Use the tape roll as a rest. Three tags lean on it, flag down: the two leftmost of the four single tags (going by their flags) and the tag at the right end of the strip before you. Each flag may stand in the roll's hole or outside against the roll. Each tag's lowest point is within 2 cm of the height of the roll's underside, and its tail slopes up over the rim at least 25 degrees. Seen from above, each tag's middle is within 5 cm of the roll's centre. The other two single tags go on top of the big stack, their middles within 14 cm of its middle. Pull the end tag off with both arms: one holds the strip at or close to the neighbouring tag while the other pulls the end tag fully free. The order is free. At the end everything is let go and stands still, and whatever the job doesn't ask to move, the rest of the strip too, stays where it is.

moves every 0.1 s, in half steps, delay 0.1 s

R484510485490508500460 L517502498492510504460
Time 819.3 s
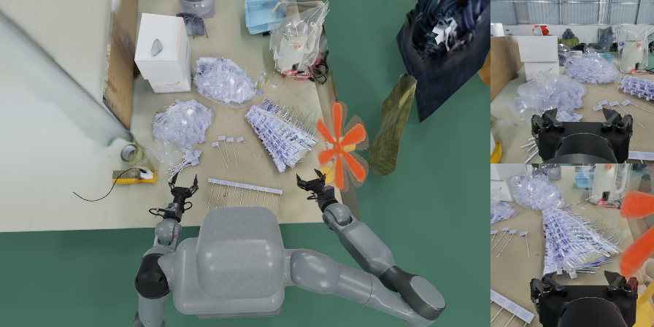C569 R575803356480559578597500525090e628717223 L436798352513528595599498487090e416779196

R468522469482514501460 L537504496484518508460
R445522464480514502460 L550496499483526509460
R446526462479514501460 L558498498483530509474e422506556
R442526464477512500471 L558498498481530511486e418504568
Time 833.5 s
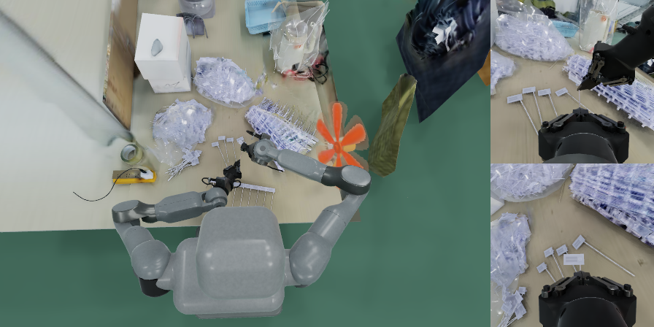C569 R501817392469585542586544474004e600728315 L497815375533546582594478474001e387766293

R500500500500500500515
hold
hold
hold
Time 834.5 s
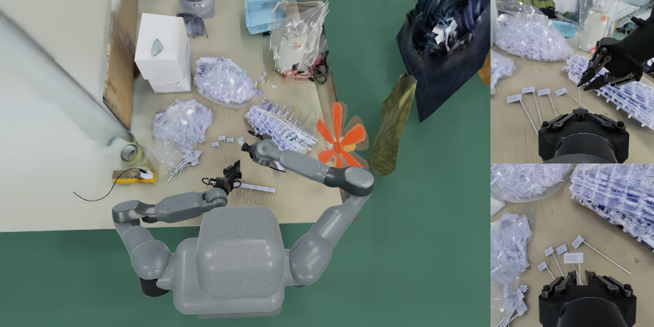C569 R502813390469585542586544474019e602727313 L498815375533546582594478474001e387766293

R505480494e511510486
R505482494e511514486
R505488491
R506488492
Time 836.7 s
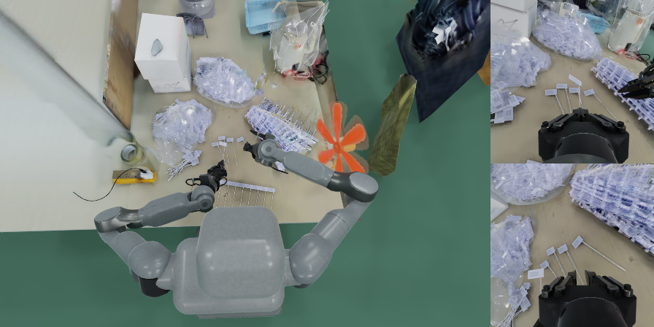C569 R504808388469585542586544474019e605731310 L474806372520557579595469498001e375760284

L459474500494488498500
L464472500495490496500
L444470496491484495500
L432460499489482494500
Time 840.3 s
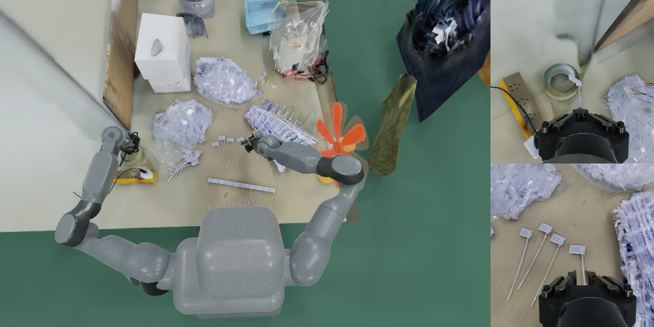C569 R506828402471586541585503553019e593719322 L372802387488595530545478587001e361739278

R499502504501496498500 L482504506497496500500
R503502505501496498500e487474510 L484504508496496499500
R502502504501496498500e483470512 L488506508
R505500507 L488504508498496499500
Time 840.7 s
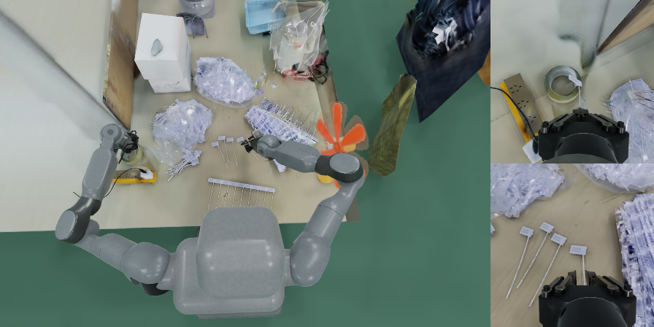C569 R507829402471586541583502555019e592716323 L369803389488595528543480588001e361738280

L491502505
L495498503
L496498502
L497498500
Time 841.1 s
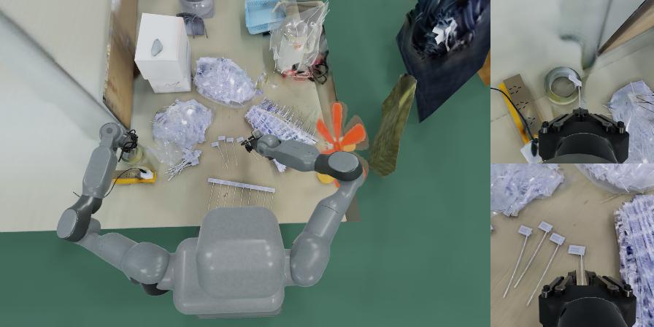C569 R507829403471586541583502555019e591715324 L368803389488596527542480589001e361738280

L497498500
L497498500
L497498500
L497498500
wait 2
L493502479
L488504457
R499522507501500498494 L491524467
R499542514501500498494e471508518 L502542488
R497548510e467508519 L505552497
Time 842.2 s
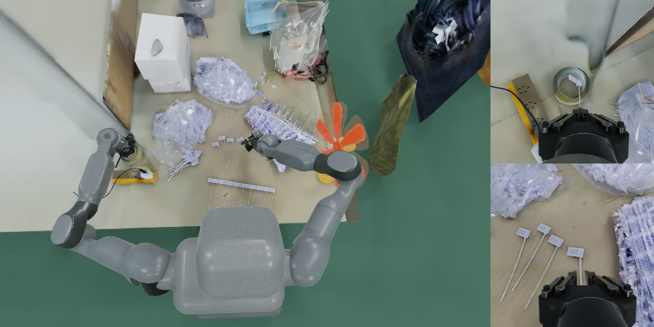C569 R506832405471586542583502555015e589716325 L366807384488595528541480589001e359738276

R497540508 L502552497
R496524505498500499494 L501546498
R500516497498500499495 L500542497
R500508497500500500489 L500524497500500500516
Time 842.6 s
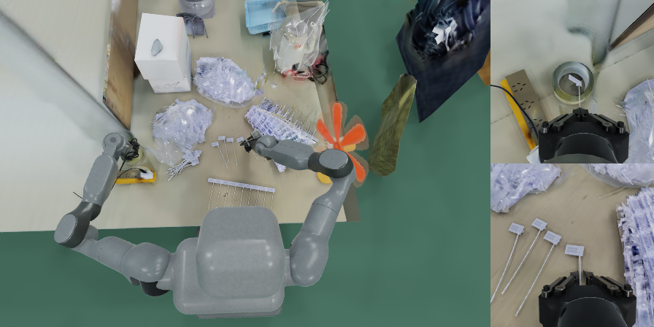C569 R506837406471586541583501555008e585717327 L367816384488595528542480589001e360740276

R500506497500500500492 L500510497500500500516
R502504497 L500502500500500500512
R502504497
R502504497
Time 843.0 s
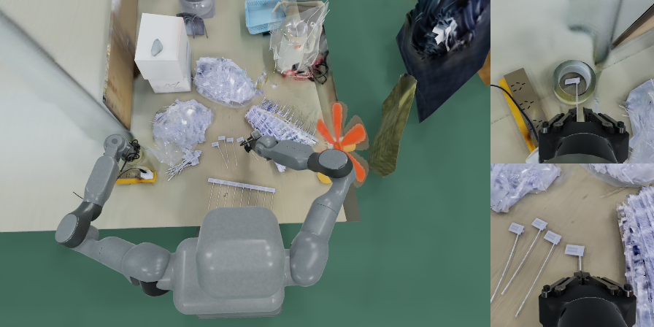C569 R506837406471586542583501555001e585717327 L367817384488595527542480589015e360740276

R502504497
R502504497
R501474498 L499476502
R501446498 L496450502
R498408506e513436493 L494418511
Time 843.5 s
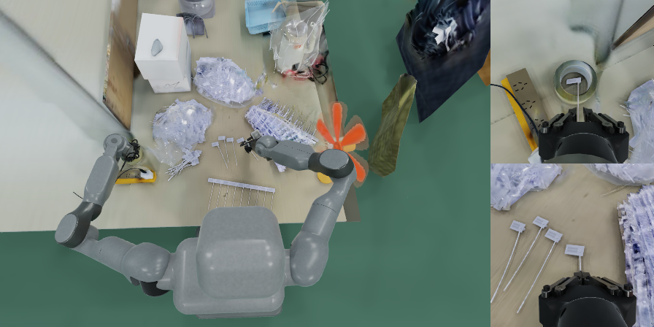C569 R506834405472587540583501555001e586714326 L366813383487596526541481589015e360739276

R498388509e514424488 L491404511
R501424511 L496436512
R503468510 L499476507
hold
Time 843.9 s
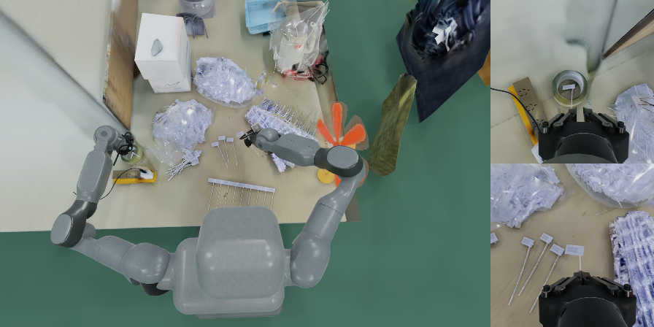C569 R506820406471586541583501555001e588706325 L365801385487595527541480589015e359736276

hold
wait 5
L527490501503502502500
L556480501506506505500
L552482503505508504500
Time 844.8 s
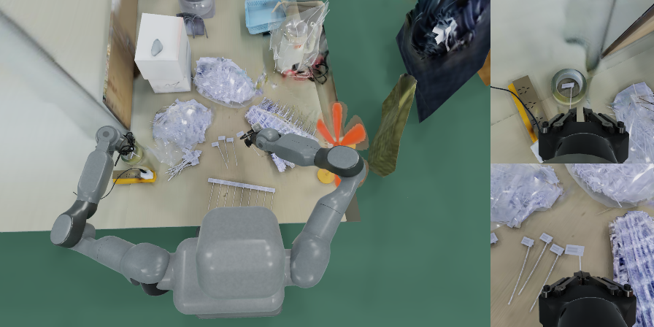C569 R506820406471586541583501555001e588705325 L370799385486595530543479588015e359736276

R517490508e496476499 L550484501503508505500
R533480516500502500500e502466494 L559482503507508508500
R544472525 L577480505509510505500
R550472527502504501500 L577488503508512506500
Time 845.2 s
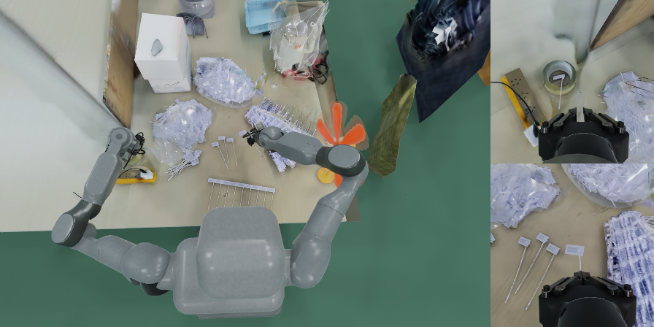C569 R511817408471587541584502555001e589701324 L382796385484593534548477585015e360737277

R560476530503506500500 L574496500508512509500e503494510
R565476531503506500500e514472486 L578500498509512507500e503492512
R563484530e510474487 L575500499511512509500
R568490534503504500500 L575506499511514509500
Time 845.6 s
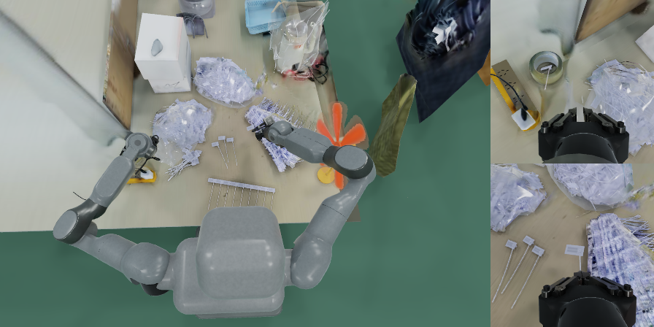C569 R522813413472586543585502552001e593698321 L396795385481589541556475579015e361737280

R571494533 L578512495509514507500
R568500531502504501500 L575514496509512507500
R569500532503506500500e504492495 L577512497508512509500
R568504531e498490499 L576514494508512509500e515504530
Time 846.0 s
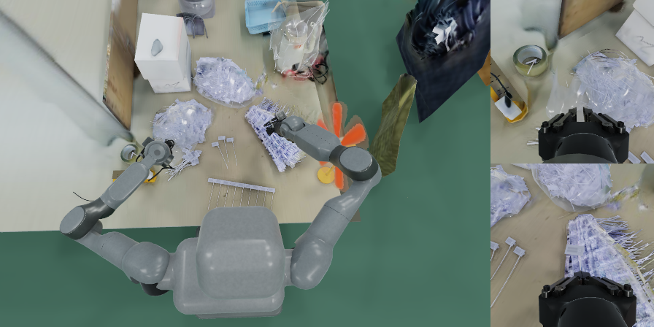C569 R535812419473585545587501550001e595697319 L411798385479585549564474572015e364740284

R562502529 L577514497509514507500e516500531
R556500529501504498500 L572512499509514507500
R556504526 L572514499509512507500
R543514516 L572518499508512509500
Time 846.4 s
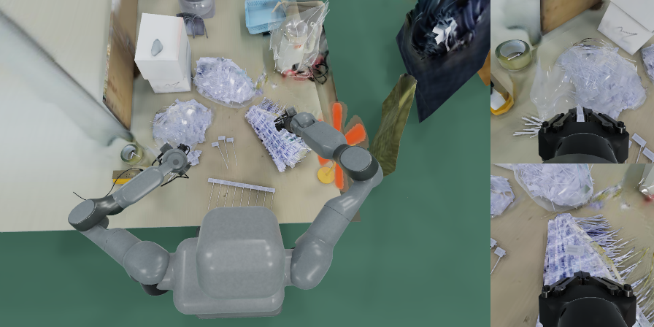C569 R546812425474585546588501548001e595696319 L425801384478579557572474564015e368743290

R533520511 L572526499507512508500
R519522508502502501500 L570526502508510506500
R513526506e488504508 L566530504508510506500e536512539
R507528501e486504512 L565534505507510508500e537510540
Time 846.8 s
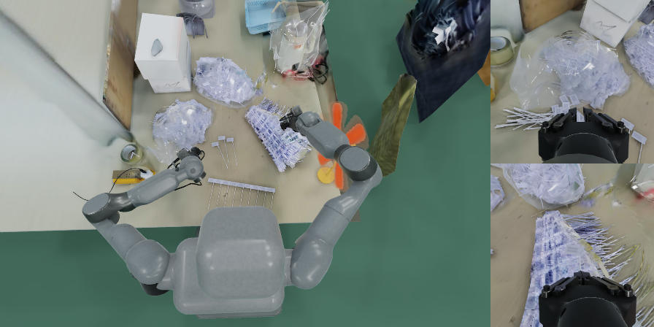C569 R551816427474584547589501547001e595698319 L440806384479575563578474557015e376748297

R503528500 L561530510508510509500
R497516500500498500519 L560534512508508506500
R500510497498498499519 L557542512505506507500
R498502499500500500515 L556544514505508507500
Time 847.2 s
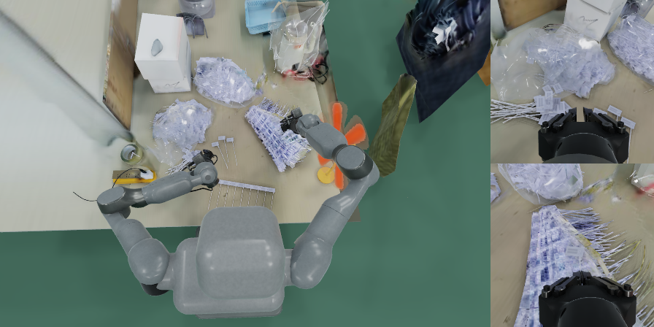C569 R552819427475585546588501547015e594699320 L453813386480570568583476550015e384752303

R500488497 L554542515508508506500
R501476493 L546542513505506507500
R504470495 L543538511503504505500
R505478497 L531528512505504504500
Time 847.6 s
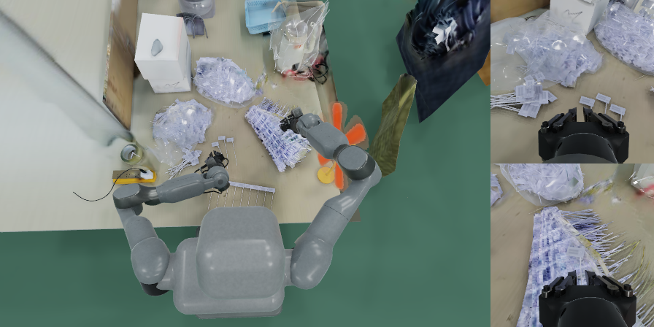C569 R552816425474585546588501547019e595697319 L464821389480566572587477545015e393756308

R504478495 L524524509e524502514
R505476494e501476493 L518520509503502502500e522498515
R504474495e499474494 L517510511
R502478497 L514510508503502502500
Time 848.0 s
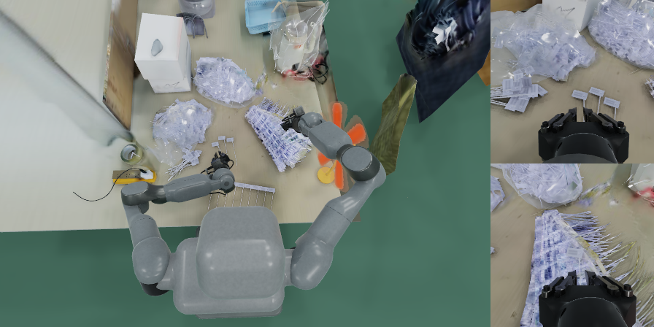C569 R553812424475585546589501546019e596693317 L469825390481565574588478542015e398758310

R498482496 L512508507
R501486496 L512510504
R502488497 L511508506502502501500
R501486496 L511508506
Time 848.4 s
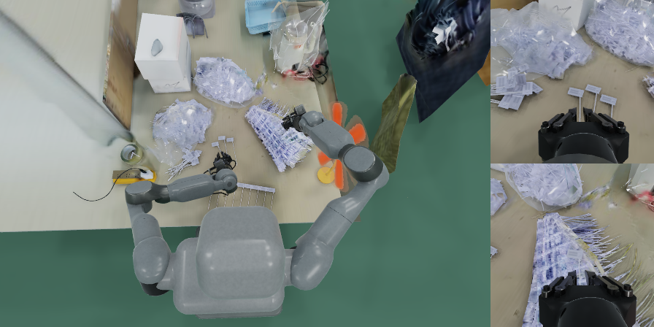C569 R553808424475585547588501547019e596691316 L471827391481564575589478541015e401759311

R501488496e493482499 L508508503
R501494498e492486501 L505504504e507492508
Le504490508
R496500499 L499496504
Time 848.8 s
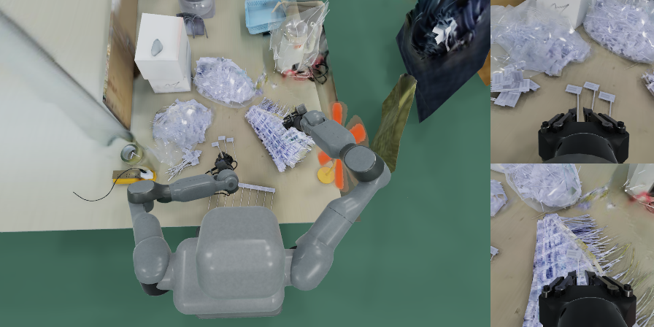C569 R554807423475585547589501546019e596689316 L472828391481564575589479541015e402758312

L500496503
L500496503
L500496503
L500496503
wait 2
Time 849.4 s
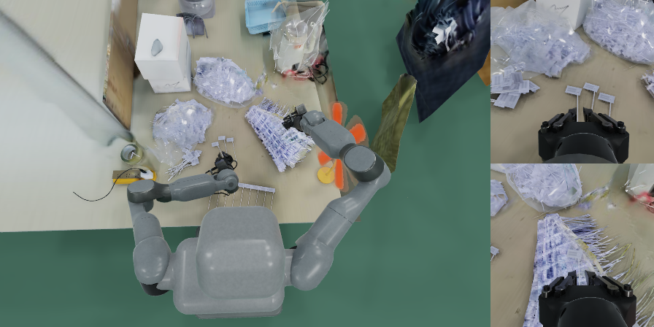C569 R554807423475585546588501547019e596689316 L472828391481564575589478541015e402758312

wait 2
L497516510502498501500
L494532521
L491538518
L488534511
L496524505499498502493
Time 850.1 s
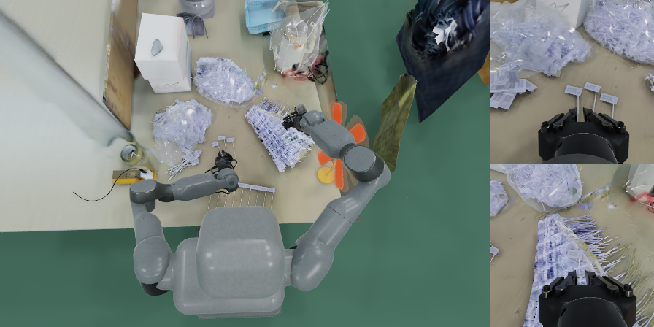C569 R554807423475585546588501547019e596689316 L471833395481563575589478541015e404760312

L498516499499498502493
L500508500500500500487
L498506499500500500491
L498504499
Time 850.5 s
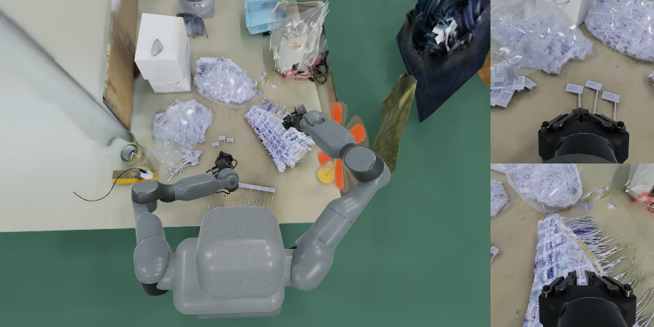C569 R554807423475585546588501547019e596689316 L471834395480563575588478541000e405760312

L497504498
L497504498
L497504498
L497486498
L497466498
L502440501
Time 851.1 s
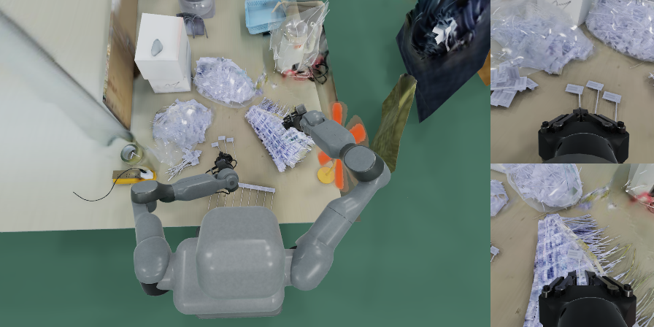C569 R554807423475585546588501547019e596689316 L471832394479563575588479542000e404759312

L505426504
L505450504
L503482502
hold
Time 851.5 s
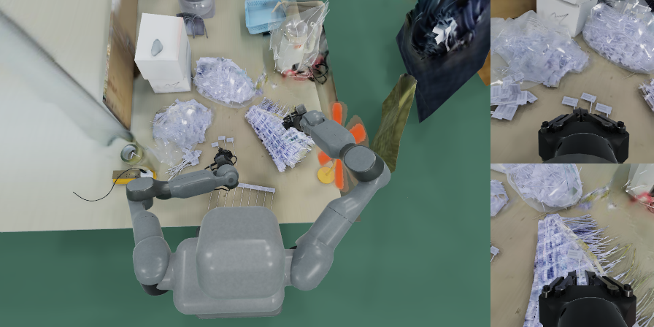C569 R554807423475585546588501547019e596689316 L471822395480563575588478542000e402756314

hold
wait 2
L502522491498498499519
L505542484498496499519
L504552488500496500510
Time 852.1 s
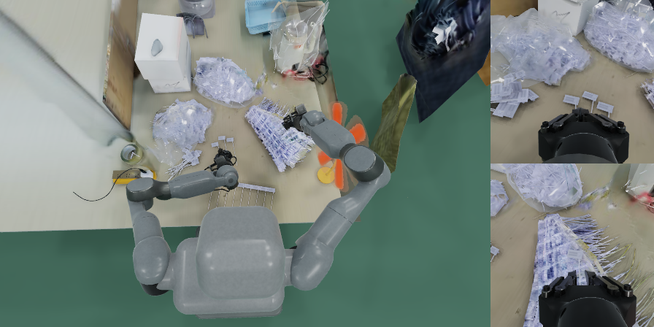C569 R554807423475585546588501547019e596689316 L471826393479563574588478543014e402757313

L502548501
L495538509
L493528512
L497518508500500500494
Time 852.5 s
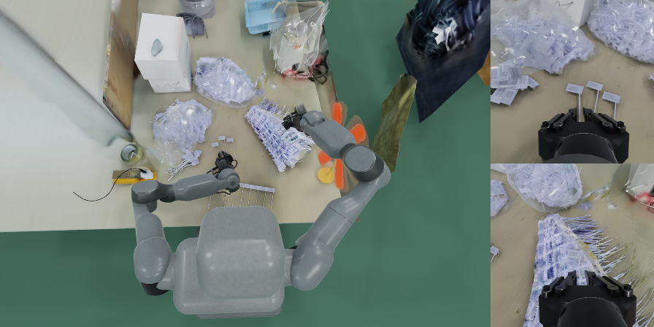C569 R554807423475585546588501547019e596689316 L471834394479563575587478543015e405761312

L499512502499500502494
L502506501500500500488
L503502500500500500491
hold
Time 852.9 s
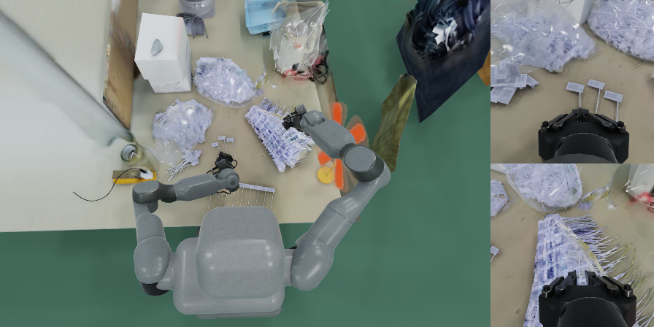C569 R554807423475585546588501547019e596689316 L471835395479563574587478544001e405761312

hold
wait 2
L500482500
L500462500
L502436504
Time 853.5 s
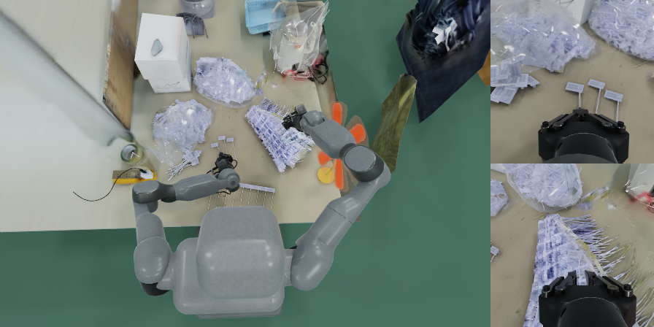C569 R554807423475585546588501547019e596689316 L471833394478564574587479544001e405760312

L502424504
L503450505
L505482504
hold
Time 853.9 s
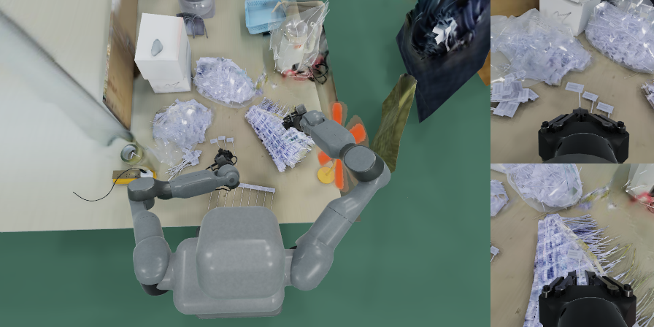C569 R554807423475585546588501547019e596689316 L471823395478563574587479544001e402756313

hold
L477478494498496496500
L455458489496492492500
L464460497499494494500
L471460495499496494500
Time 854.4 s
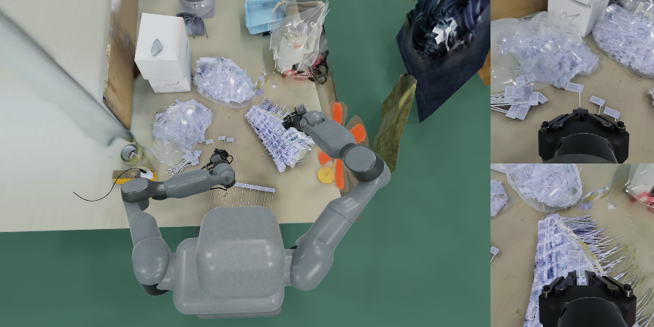C569 R554807423475585546588501547019e596688316 L464818393477565572585477548001e396753312

L460456486496494492500
Re488492506 L446444490496490492500
Re488490506 L451446491497490490500e453460488
L451448491497492490500e451458484
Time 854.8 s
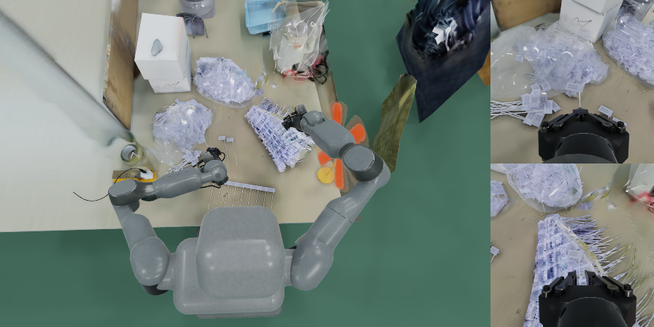C569 R554807423475585546588501547019e595688316 L455810390477570568580474554001e388748308

L446448490498492493500
R479500494500502500500 L445452492497490490500
R459502488498506499500 L444456494496490489500
R445502482497506500500 L440458495496488489500
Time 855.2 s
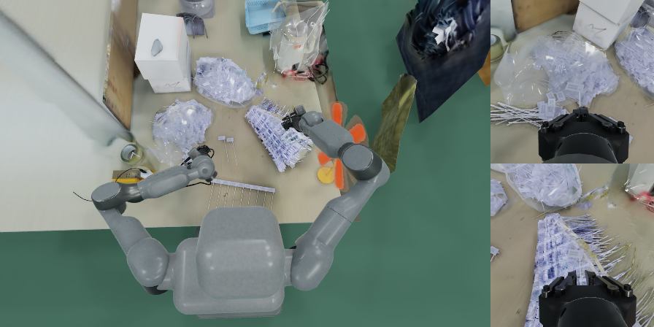C569 R551808422477585547590500545019e594687317 L443802388477574563574471560001e378741303

R442500482499506502500 L437464499496488489500e457458471
R445502482500506500500 L435468502496488489500e457456468
R442502480500506500500 L429470502496486489500
R441502481499506502500 L432476502497486488500
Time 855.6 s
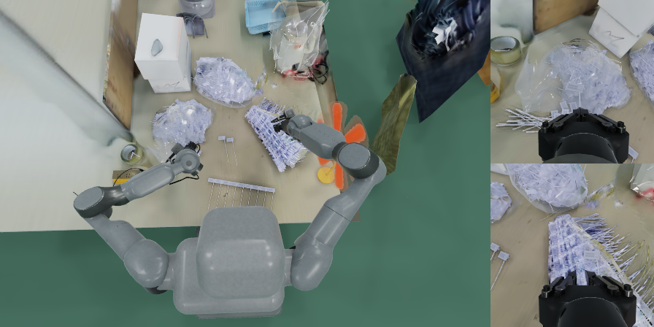C569 R540808418479585548592500540019e591686319 L430797387478579558566469568001e370735296

R441504481499506502500 L429480505497486488500
R444504481500506500500 L428486507494486488500
R442510477498504499500 L425490507494484488500
R442510480497504500500 L424492509494484488500e476476469
